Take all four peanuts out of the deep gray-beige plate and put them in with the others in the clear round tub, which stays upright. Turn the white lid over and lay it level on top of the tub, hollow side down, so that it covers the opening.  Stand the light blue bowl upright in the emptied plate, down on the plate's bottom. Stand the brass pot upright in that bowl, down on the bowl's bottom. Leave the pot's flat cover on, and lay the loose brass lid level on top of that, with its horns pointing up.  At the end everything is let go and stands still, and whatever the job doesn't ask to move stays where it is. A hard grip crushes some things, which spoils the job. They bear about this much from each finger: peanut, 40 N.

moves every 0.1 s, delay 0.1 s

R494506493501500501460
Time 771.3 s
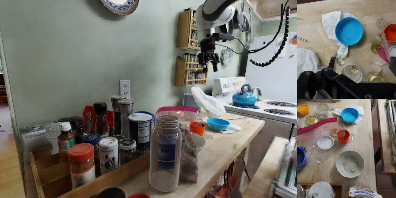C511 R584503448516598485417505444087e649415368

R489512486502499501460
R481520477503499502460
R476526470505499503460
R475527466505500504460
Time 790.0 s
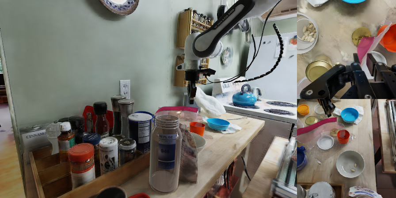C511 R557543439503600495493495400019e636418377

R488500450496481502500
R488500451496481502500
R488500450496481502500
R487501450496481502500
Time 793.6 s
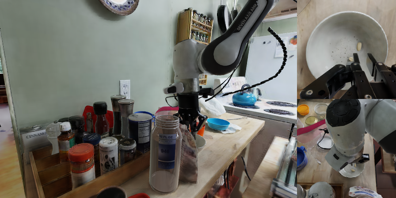C511 R540563377512599490567485428019e622421375

hold
hold
hold
hold
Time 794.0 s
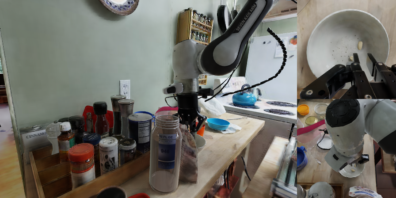C511 R539563376512599490567485427019e622421375

hold
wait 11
R506508501500499500500
R509516502499498500500
R511519502
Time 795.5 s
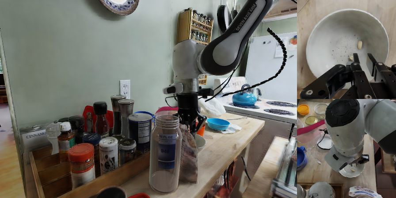C511 R540563376512599490567484427019e622422375

R508522501
R505523500
R502522500499497502500
R501520500500497502500
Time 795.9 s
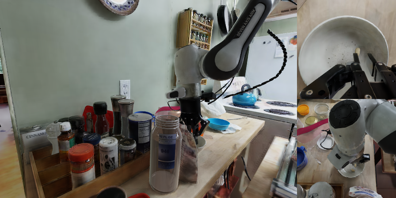C511 R542568376512599489566483427019e621422376

R500518501500497501500
R500514502501497501500
R499513502501497501500
R499513502501497501500
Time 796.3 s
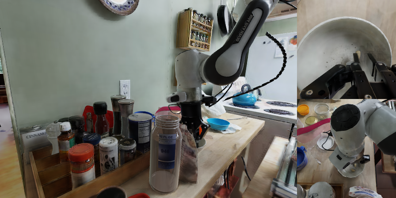C511 R543571376512599488567483428019e619423377

R499513501
R499513501
R499511501
R498510502
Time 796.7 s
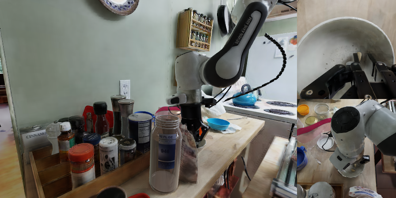C511 R543572376513598488567483428019e618424378

R498508502
R498507502
R498507502
R498506502
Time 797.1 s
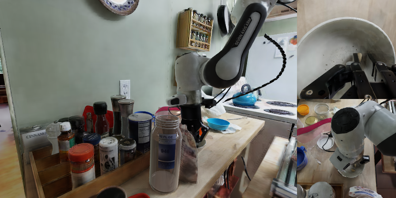C511 R543573376512599488568483429019e617424378

R499506501
R500505500
R500503500
hold
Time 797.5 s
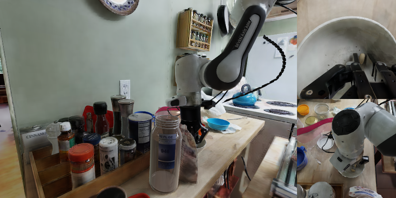C511 R542574376512599489569484429019e616425379

hold
hold
hold
hold
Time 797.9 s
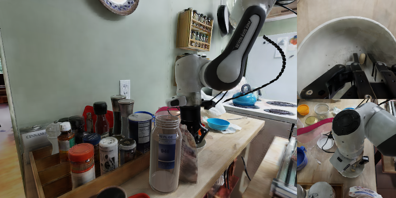C511 R542574376512599489569484429019e616425379

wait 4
R501501499500500500480
R501501499500500500481
R501501499500500500483
R501500499500500500492
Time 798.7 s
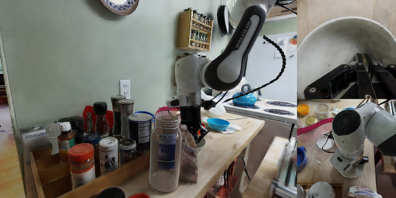C511 R542574376512599489569484429007e617424379

R501500499500500500492
R501500499500500500492
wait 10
R501487499
R501473499
R502453503
R503435508
R505426521501497501492
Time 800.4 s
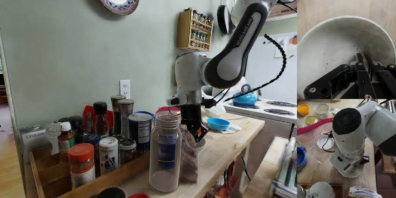C511 R543569376512599489567483428007e621423376

R507425531501496502492
R509437538501495503492
R511448541500494503492
R512458542499494502492
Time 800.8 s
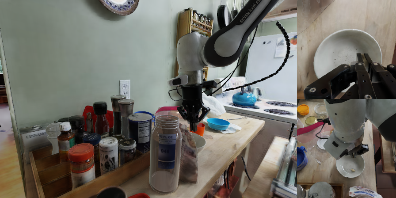C511 R545553386511599493570487430007e631418370

R513467543499494502492
R513471543499494502492
R513473543499493502492
R513475545499493502492
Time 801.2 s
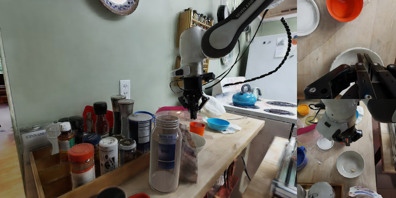C511 R549548399510599494573488432007e636417368

R513476547500492503492
R513478549500492503492
R509480535500493502492
R508482536501493502492
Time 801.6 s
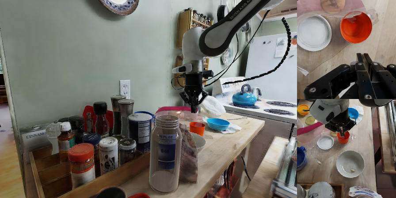C511 R553545412508599494576490435007e638417369

R507482538501493502492
R508482545501493502492
R509483551501493503492
R509485554501492503492
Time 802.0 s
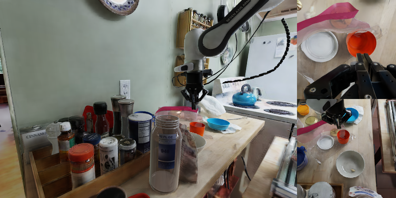C511 R557544423508600496578491438007e639417371

R508487554501492503492
R506491554501492503492
R505493554501492503492
R504495555501492503492
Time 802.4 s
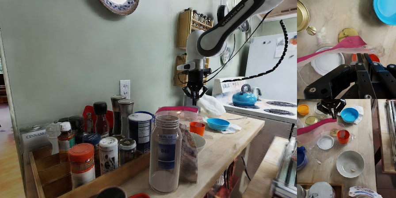C511 R562543437507600497581493442007e638417374

R504497555500492504492
R504499556500492504492
R504500556501492504492
R504504556501492504492
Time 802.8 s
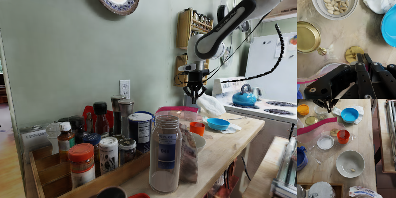C511 R566545451505600498584495447007e636418380

R504507555501492503492
R504510554501492503492
R503516551501492503492
R502522548501493503492
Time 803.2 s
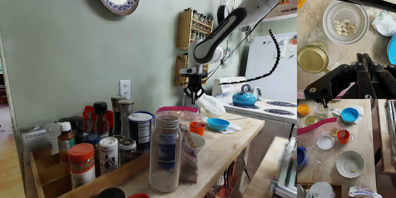C511 R569550464503600499587497451007e633421388

R500519540501494503492
R498523532501495502492
R497524526501495502492
R496519520501496502492
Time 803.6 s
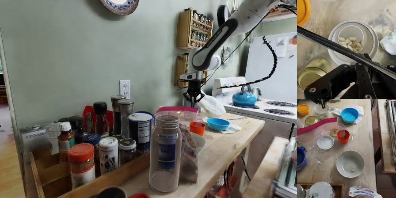C511 R571559471502600499588498453007e630424395

R495517517501496502492
R496513515501497502492
R496510514501497502492
R496508514501497502492
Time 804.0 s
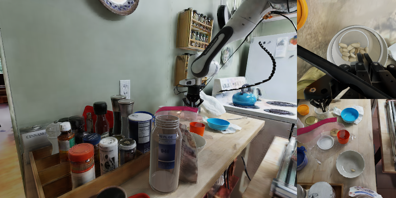C511 R571567471502600499589498454007e627427400

R496505514501497502492
R496503514501497501492
R497502514502498501492
R496501514502498502492
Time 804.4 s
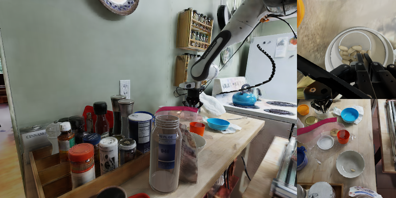C511 R571571472502600498589498455007e626429402

R496501514502498502492
R497499513
R497497512
R497495512
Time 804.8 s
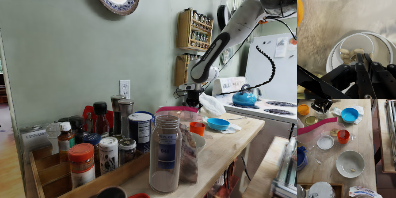C511 R570573472501600499589498455007e625430403

R497493512
R497492512
R497491512
R498492511
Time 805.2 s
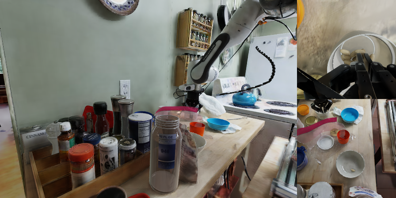C511 R570573473501600500589499455007e625430404

R499494508
R500497503
hold
R500500497
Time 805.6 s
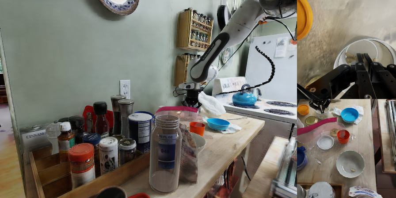C511 R570571476500600501590501456007e625430404

R500500497
R500500497
R500500497
R500500497
R500500497
R500500498
R500500498
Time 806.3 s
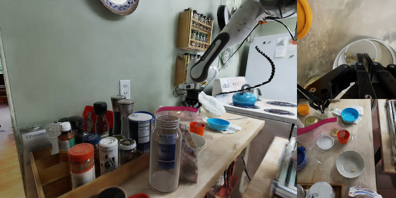C511 R570571475500600501590500456007e625430404

hold
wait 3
R499499499499500500516
R499499499499500500516
R499499500500500500516
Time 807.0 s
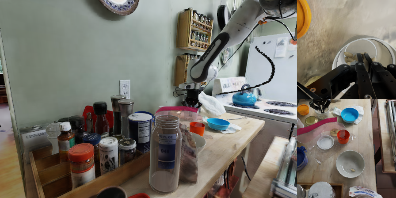C511 R570572475500600500590500456017e625430404

R499499501500500500506
hold
hold
hold
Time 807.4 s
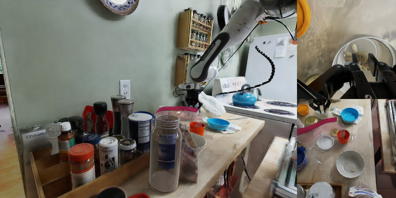C511 R570571475500600500590500456023e625430404

hold
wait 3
R500489500
R500478500
R500461497
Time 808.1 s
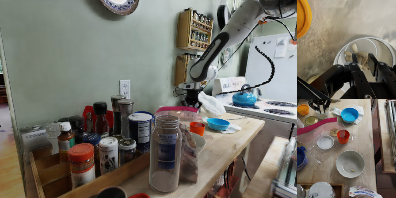C511 R570570475501600499590499456023e626429403

R499447494500499501500
R498447487500497501500
R497452481501496501500
R496463470501493501500
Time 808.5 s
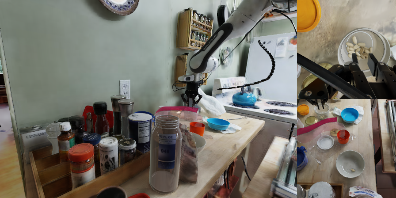C511 R567556474500600499591500458023e629425396

R495472461500491501500
R496480458500491500500
R495484455500491500500
R495486453500490501500
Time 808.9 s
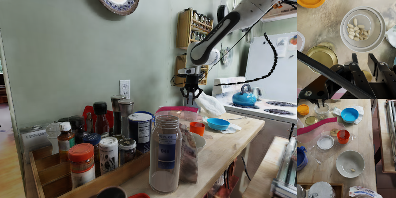C511 R564548464500600499594500466023e632421388

R494487451500489501500
R494489450500489501500
R494491450500489501500
R494492451501489501500
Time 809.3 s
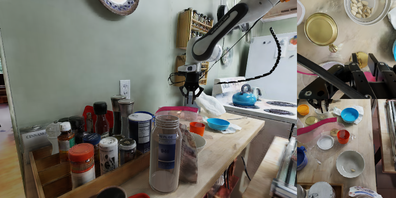C511 R559545450499600497597501477023e635419381

R494494451501488501500
R494495451501488501500
R494496452500488501500
R494497452500489502500
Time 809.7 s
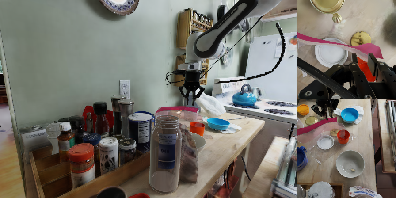C511 R555544435499600496599501490023e637417375

R494497453500489502500
R494498453501489501500
R493499454501488501500
R492500454501488501500
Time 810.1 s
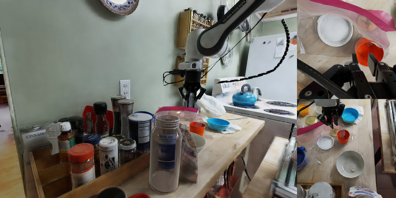C511 R551543420498600495600502502023e639417370

R492501454501488502500
R492502455500489502500
R492503456500489502500
R491504457501489502500
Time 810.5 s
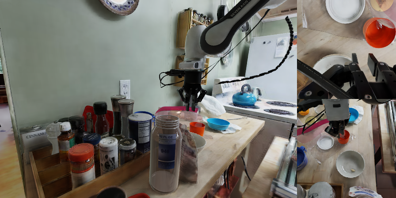C511 R547544406499600493599502515023e640416367

R490506458501489502500
R489508458501489503500
R488510458501489503500
R487515460501489503500
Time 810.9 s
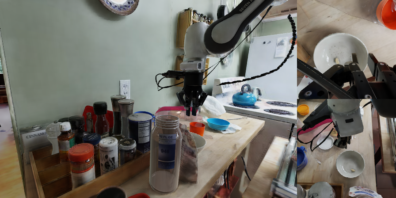C511 R543545391500600492596502527023e639416365

R486520461500489503500
R486524463500490503500
R489521475500493503500
R490523482500495502500
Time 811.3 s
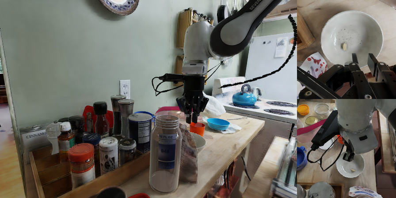C511 R540549379500600491593503537023e637417365

R491523488500496502500
R491524490501497502500
R492519494501497503500
R493519497502498503500
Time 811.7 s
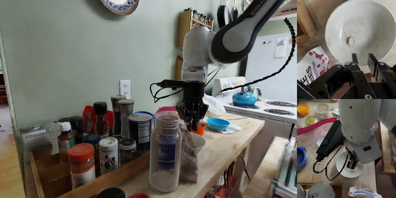C511 R539554375500599490592504540023e632418367

R495517500502499502500
R496516501502499502500
R496516502502499502500
R496515502503499502500
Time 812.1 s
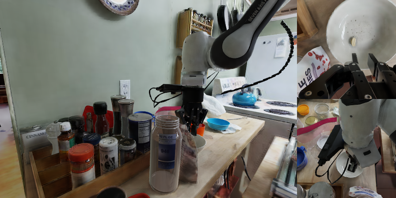C511 R538558374500599489591504541023e629419369

R496515502503500502500
R496515501503500502500
R496512501502501502500
R497509501502501502500
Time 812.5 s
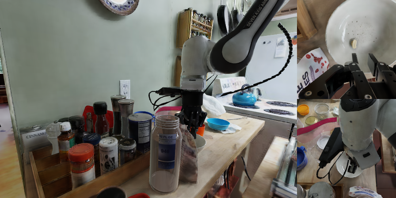C511 R538561374501599489590504543023e627419370

R496506502502502502500
R496504502503502503500
R496504502503502503500
R497504502503501503500
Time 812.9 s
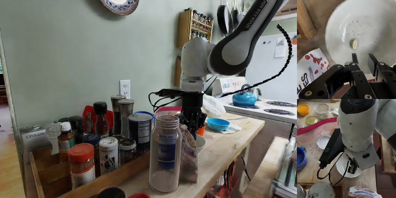C511 R538561374500599490590505542023e626420371

R499504501
R500503501
hold
hold
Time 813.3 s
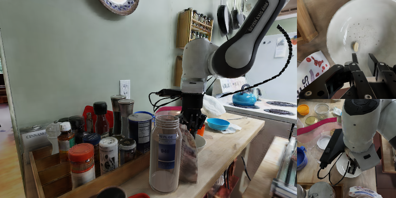C511 R537563374498600491591505542023e626420371

hold
hold
R497509503497498500500
R495516505494495501500
R494518505493495501500
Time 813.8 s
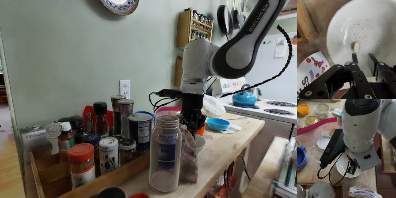C511 R537564374498600491590506543023e625420372

R494520505494495501500
R494518504495497501500
R493516501496497501500
R493513501496498501500
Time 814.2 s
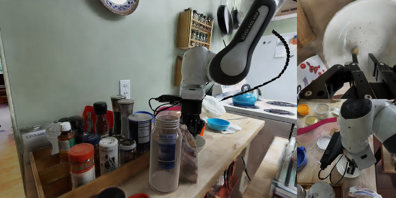C511 R537569375498599488589508545023e621422375

R493511501497498501500
R493508503497498501500
R494507503497498501500
R495507503498498500500
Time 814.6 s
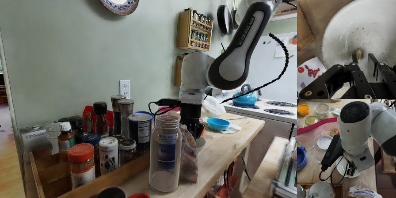C511 R537572374497599486589509545023e618423377

R495507503
R495507503
R495505504
R495503504
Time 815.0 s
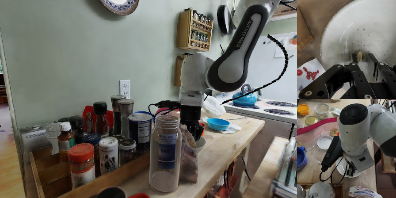C511 R537574374497599486589509544023e617424378

R495502503
R495502503
R496502502499497501500
R496502502
R497501501
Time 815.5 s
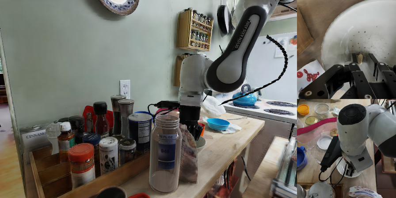C511 R536574374497599485588509546023e616424378

hold
hold
hold
R501501499499501500476
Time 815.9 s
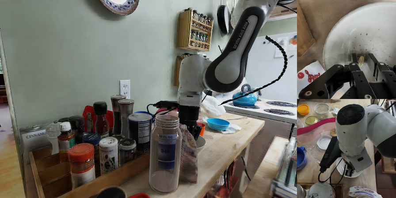C511 R535574375497599485588510547023e616425379

R501501499499501499476
R501501499499501499479
R501500499499500499490
R501500499499500500491
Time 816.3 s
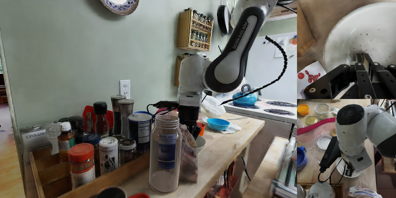C511 R535574375497599485588510547008e616425379

R501500500500500499491
R501500500500500499491
hold
hold
